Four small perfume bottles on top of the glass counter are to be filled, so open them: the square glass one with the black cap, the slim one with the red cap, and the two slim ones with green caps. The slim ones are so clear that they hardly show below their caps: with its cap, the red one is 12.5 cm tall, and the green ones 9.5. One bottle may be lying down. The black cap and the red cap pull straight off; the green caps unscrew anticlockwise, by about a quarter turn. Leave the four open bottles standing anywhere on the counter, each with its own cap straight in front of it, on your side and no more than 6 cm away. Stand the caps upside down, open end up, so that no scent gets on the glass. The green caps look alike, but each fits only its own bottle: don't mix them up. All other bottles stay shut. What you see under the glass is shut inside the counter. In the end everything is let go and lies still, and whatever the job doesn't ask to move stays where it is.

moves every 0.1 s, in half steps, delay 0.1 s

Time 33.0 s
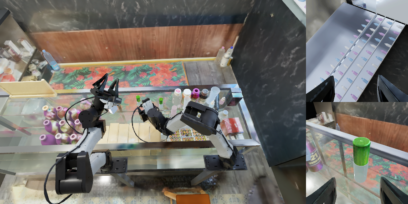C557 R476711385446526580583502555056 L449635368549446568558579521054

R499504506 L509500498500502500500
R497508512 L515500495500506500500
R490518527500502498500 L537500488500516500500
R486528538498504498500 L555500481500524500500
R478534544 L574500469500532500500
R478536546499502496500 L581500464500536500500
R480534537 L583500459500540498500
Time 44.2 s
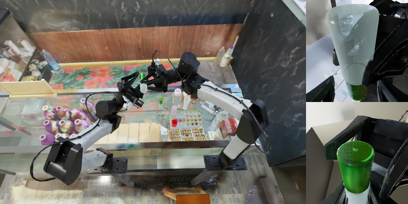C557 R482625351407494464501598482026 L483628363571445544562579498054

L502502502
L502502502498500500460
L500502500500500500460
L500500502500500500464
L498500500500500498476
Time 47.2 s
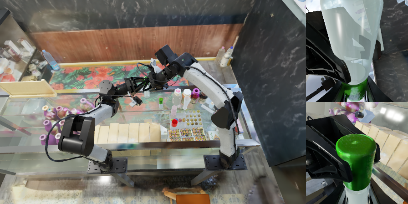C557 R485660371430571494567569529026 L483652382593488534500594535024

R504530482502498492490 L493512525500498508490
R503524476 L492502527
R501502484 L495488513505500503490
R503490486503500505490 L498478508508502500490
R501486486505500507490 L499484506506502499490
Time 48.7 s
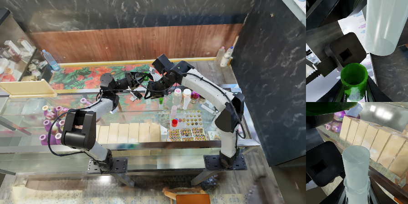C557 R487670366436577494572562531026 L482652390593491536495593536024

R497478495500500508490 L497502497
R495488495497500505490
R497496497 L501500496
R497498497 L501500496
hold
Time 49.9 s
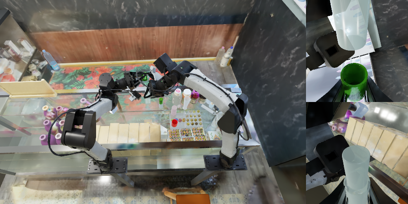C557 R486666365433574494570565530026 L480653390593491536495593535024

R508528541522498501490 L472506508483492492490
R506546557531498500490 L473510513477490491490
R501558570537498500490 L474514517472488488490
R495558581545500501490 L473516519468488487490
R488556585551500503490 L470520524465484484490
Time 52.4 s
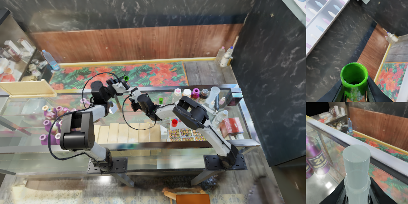C557 R457716403436531570574505567026 L453675399559506580550575458024

R506526520512512501490 L459546481467464470490
R506522518510510500490 L461546479469462471490
R506518518508510500490 L461546479472462469490
R507512516508510500490 L464546476472460469490
R505512515508510500490 L465548472474460470490
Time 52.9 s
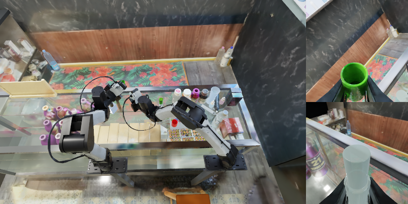C557 R457718404436529571575504566026 L447684396543514589571556457024

R507512516508510500522 L469544471476458468490
R507514516508510500522 L474546468478458469490
R509512508507508497520 L476546468480456467490
R510508500503504497500 L477544466482454468490
R520494484 L479538467486452468490
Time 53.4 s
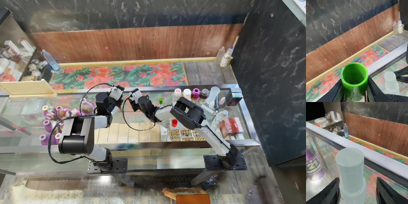C557 R458718406438526574577503563047 L445695391526525593588533467024

R527482469 L480534469491450467490
R541460460 L482532470495448468490
R543418460 L482532470497446469490
R539372482505502507500 L487534475500452473490
R537358498507506508500 L491534477501456476490
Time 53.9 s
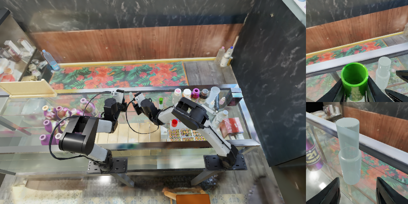C557 R463718400439530574577501563047 L447704386507533594598513488024

R536386506503506505500 L490526481504462480490
R549420511497510495500 L503520488505472485490
R558444515492510490500 L512516492506482489490
R563458520490512488500 L517516496508488493490
R571448523492514488500 L532518503509498496490
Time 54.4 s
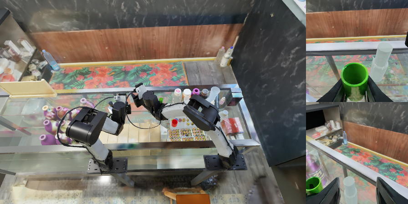C557 R467694402440521577579503561047 L451713383497538593600503502024

R571446521492514490500 L541516511511504496490
R561460511492512490500 L536504512513506497490
R554470507491510492500 L532496515517504498490
R548484504492508490500 L527494516517504496490
R547490502492508490500 L526502514515504497490
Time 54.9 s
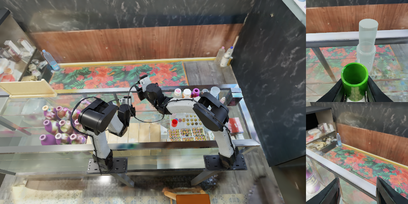C557 R473684406444521580582503557047 L457720384500539592600502499024

R545490501491506492500 L520496511515502497490
R541490501493506494500 L517492508515502497490
R535492497493504494500 L513490507515502497490
R531496497493504494500 L509492506513500499490
R531498497493504494500 L507494506511500498490
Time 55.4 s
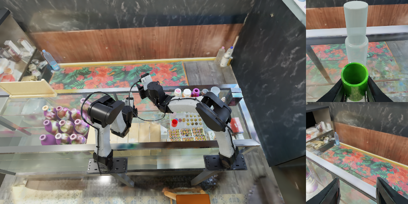C557 R476683406446523581583502555047 L459725386502537593600502497024

R531496497493504494500 L509494506511500498490
R531494497495504495500 L507494504510500500490
R531492497495504497500 L506496499508500500490
R529492496495504497500 L503496497
R529494496495504497500 L503496495
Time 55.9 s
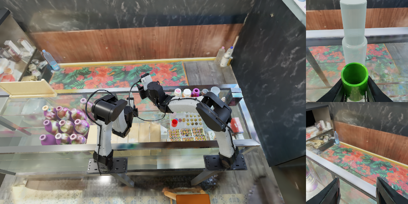C557 R476683406446524581584502555047 L460726387503534594600500497024

R529494498495504497500 L503496495
R525492499 L503496495
R516496501 L503496495
R507506497 L501496494
R501512496 L497498495
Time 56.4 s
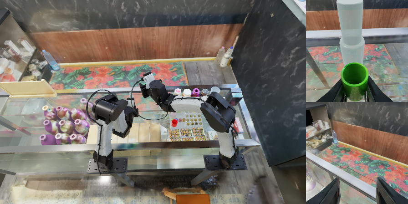C557 R480681406448525582584501554047 L460726387504534594600500496024

R498510498 L495498495
R498504500 L495498495
L497500495
L497502495
hold
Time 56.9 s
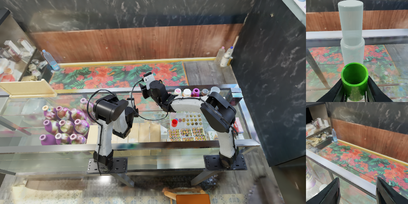C557 R480682406448526581585502553047 L460726387503533594600500497024

hold
hold
hold
hold
R503496505497500503512 L499500496
R508492510494500507512 L500500492
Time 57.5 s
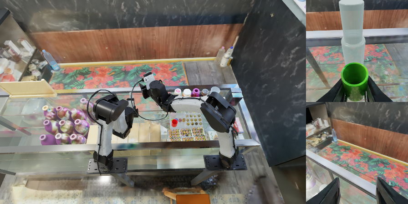C557 R480682406448526581585502553050 L460726386502533594600500497024

R522484521484500515507 L499500485
R536472532477500522500 L499498484
R551456538469500530500 L499498485
R555436538465500538500 L500498490
R554424534462500543500 L499498496
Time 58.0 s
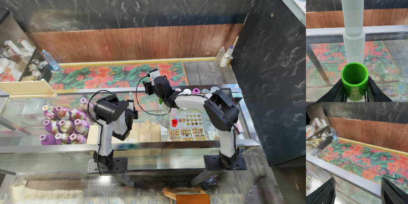C557 R488683412450532580587515548058 L460726384503533594600501497024

R551420529460498544500
R551428519458498544500
R552436513456498544500
R556438508456498544500
R556436504456498544500
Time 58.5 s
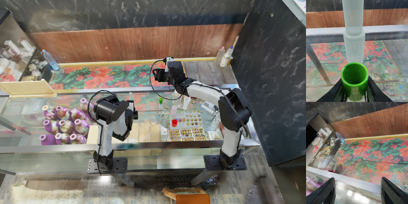C557 R503674420447538576582546534058 L460726383503533594600501497024

R558432498458498544500 L500500500500500500523
R557428494458500544500 L500500500500500500523
R556428488458500544500 L501496496500500500520
R557426484458500544500 L500492492
R558428478458500544500 L500478480500502500500
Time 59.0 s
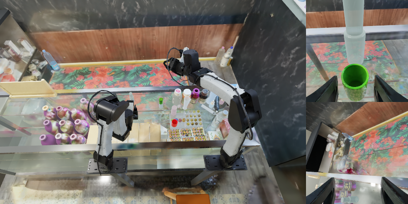C557 R518666423442542570568572513059 L459726383502533594600501497046

R559428474458500544500 L502462470502504498500
R556426469458500544500 L506444462502508498511
R555424465458500544500 L509442457500510498511
R554424458458500544500 L526456465498518500506
R553424452458500544500 L541474472493526503500
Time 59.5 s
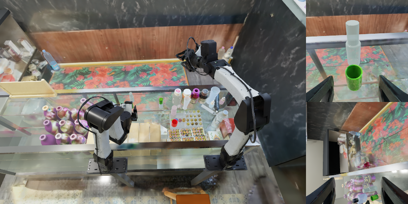C557 R532657422437544564548587488059 L460716376507529596600499493056

R550426447457500546500 L565496483491538504500
R549424445457500546500 L584506490490546506500
R546424440457500546500 L600508493493554505500
R545422436457500546500 L611498497498558502500
R542422429457500546500 L615494498502562500500
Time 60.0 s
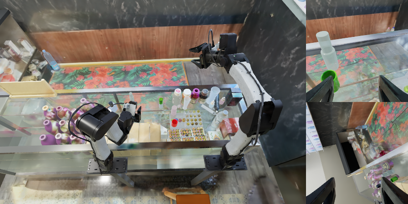C557 R545646416431542559523590462059 L469713374525529592597500474056

R538422426459500546500 L616498492502562500500
R535422422459498546500 L615500488502562500500
R533424421459498546500 L614494486507560497500
R529426420460498544500 L596494490507550497500
R520434425464496541500 L577496494507540497500
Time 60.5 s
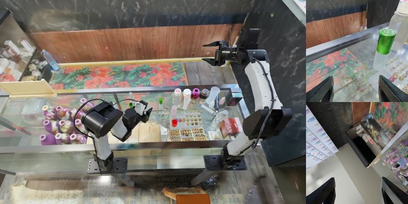C557 R556635407426537556497581442059 L485713373553528580584500445056

R511442429467494538500 L562492499507532495500
R506450436472494533500 L547488502507524495500
R502456445478494528500 L536488504507518495500
R500460451483494523500 L528488504505514495500
R498462454488492520500 L526488504505512495500
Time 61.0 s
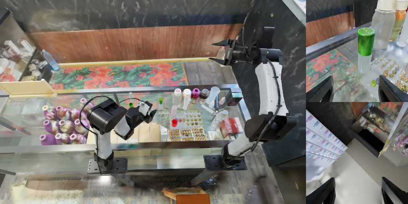C557 R561627398421532553480567429059 L491715373562528573576501435056

R499462459490492518500 L523488505505510495500
R498466463493492515500 L523488505505510495500
R495466464493494515500 L523488505505510497500
R496466462493494515500 L522486503505508497500
R496466462493494515500 L522486503505508497500
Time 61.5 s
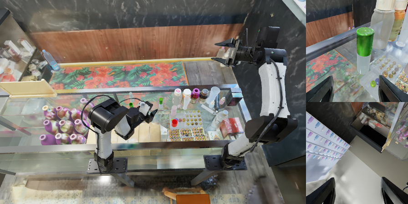C557 R562625396420531552476562426059 L492715374563527573576501435056

R495470466496492511500 L520486504503508497500
R494474472498492510500 L517486506503508497500
R491476476498492508500 L513490505503506497500
R492480478498492508500 L508496500
R492480478501492506500
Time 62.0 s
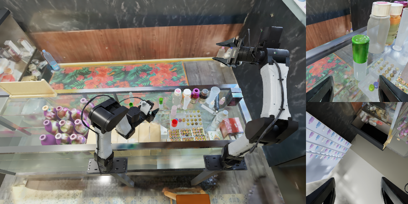C557 R562623394419530551474560424059 L494714374565525572574501433056

R492480478501492506500
R494482482501494504500
R495488487
R496494491
R499498496
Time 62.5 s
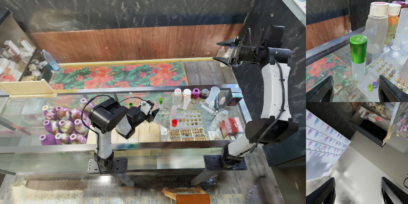C557 R561621392417527549474559423059 L494714374566525571573500432056

hold
hold
R501502504
R501502504
R502502502
R502502502
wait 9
R494500501500496500500 L505504505
R486500497500494500500 L510506510
R465496490500484500500 L524514522
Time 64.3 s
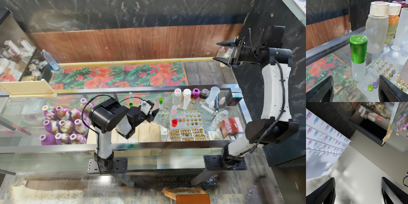C557 R561620391417527549475559424059 L495714374566525571573500432056

R446496484498476500500 L533520528500502500500
R424494473498468500500 L540526533
R413502467494462501500 L539528535
R412506461491460502500 L533522530
R415504459491458502500 L526518522
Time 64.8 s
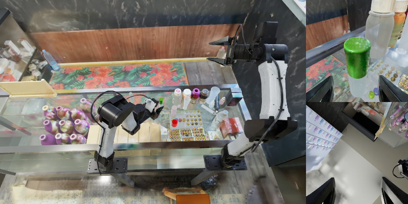C557 R550617386411527537487562423059 L502718381567524570572500431056

R423504459491462504500 L512514511
R429504458491464504500 L503512505
R448508466489472504500 L498512500
R462506475491478504500 L498512500
R476510487491486502500 L498512500
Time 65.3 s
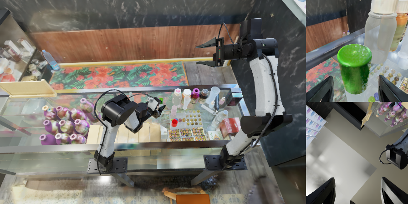C557 R538615379406528519502562422059 L505719383568523570572501430056

R483512492491490502500 L498512500
R486510497491492502500 L498510500
R488510499493492503500 L498508500
R488510499493492505500 L498508500
R488510499493492505500 L498508498
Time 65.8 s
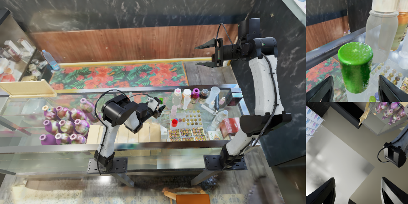C557 R537615378405528517504562421059 L504719383567523571572501431056

R490510500493494503500 L500506498498502502460
R491510502493496503500 L500504498498502502460
R496508501 L500504498498502502461
R498504500 L500502500498502500475
L498502498498502502476
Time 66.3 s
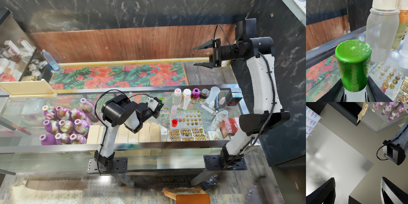C557 R535616377405527513506560420059 L504720383567524571572501431024

L498500498498500502476
L495488493500502500490
L492474490
L497446487505502497490
L503416484510504494490
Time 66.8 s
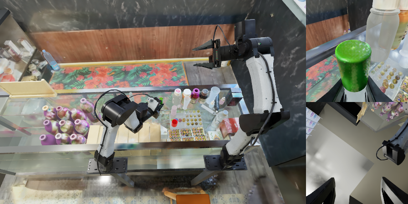C557 R535617377404527513506559419059 L504720383567525570572501431024

L507414487512504490490
L516404493517506487490
L524406495519508486490
L529396498522508484490
L529402500522508484490
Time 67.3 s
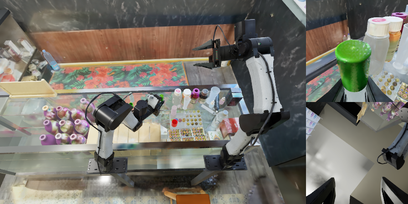C557 R535617378404527513506558419059 L506709383568520570572501430024

L532386505525510481490
L531378507527510479490
L536366506529512478490
L531378500529510480490
L529376498529512480490
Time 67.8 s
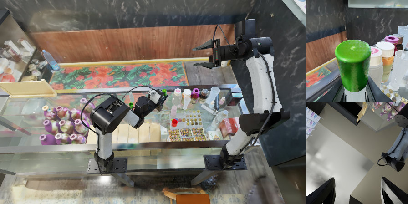C557 R535617378404527513506559419059 L511697385571509570570503428024

L529374498529512478490
L531358500534512477490
L525370497531510478490
L523366491534512477490
L521364488534512477490
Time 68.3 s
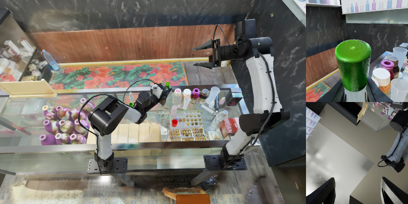C557 R535617378404527513506559419059 L516685388574496567567505426024

L525348489538514474490
L519358486536512475490
L516354481536512473490
L516350475536512473490
L518336473541512470490
